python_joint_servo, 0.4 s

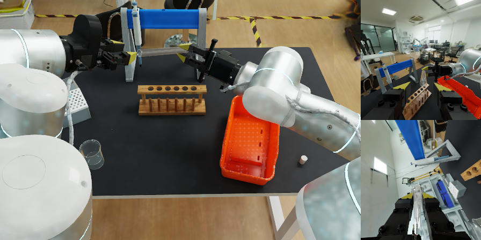R joints -56 67 -22 125 53 95 29, 803 7 273, 49 86 13, -28 30 -91, 19. L joints 102 89 27 147 13 101 -1, 682 149 365, 61 -67 -42, -74 -67 0, 44. Camera 53 32 854, 64 -2 -77, -3 -100 0
right.servo_j([-0.978, 1.167, -0.390, 2.188, 0.930, 1.661, 0.510])
right.gripper.move(0.019)
left.servo_j([1.788, 1.550, 0.468, 2.572, 0.234, 1.757, -0.024])
left.gripper.move(0.044)

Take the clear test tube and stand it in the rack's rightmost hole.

right.servo_j([-0.981, 1.168, -0.386, 2.187, 0.936, 1.655, 0.520])
right.gripper.move(0.000)
left.servo_j([1.789, 1.550, 0.470, 2.574, 0.235, 1.758, -0.024])
